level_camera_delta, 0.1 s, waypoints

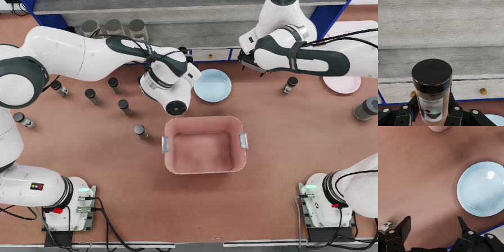R 254 827 545, 2 100 -1, -90 2 44, 72. L -33 870 631, 4 47 88, 100 0 -4, 43. Camera 1045, -1 94 35, 100 1 0

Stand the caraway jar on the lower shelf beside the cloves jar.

R533506497501502503501 L455488524502496501460
